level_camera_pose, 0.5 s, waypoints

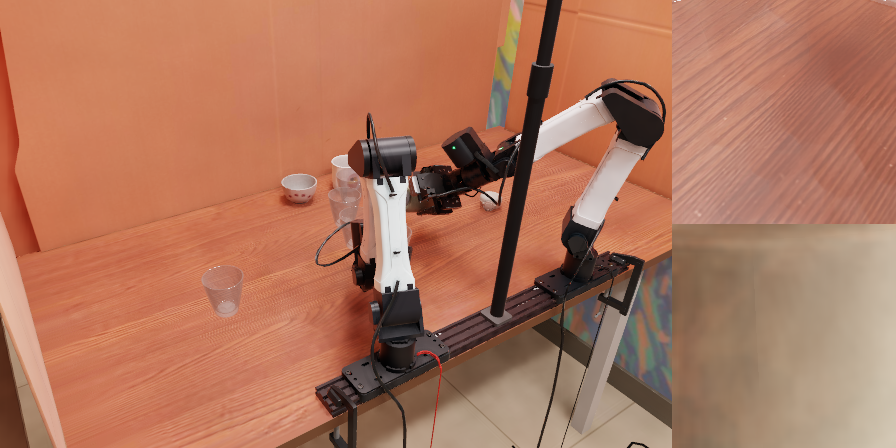R 196 650 1187, -65 60 46, -22 -74 64, 66. L 128 746 1106, 37 34 86, 92 0 -39, 71. Camera 782, 0 52 85, 100 0 0
R549662547435560546478426564066 L532686526537534586592500461071

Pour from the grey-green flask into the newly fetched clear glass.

R548667543418550529498448585060 L531688526535536586593500462065
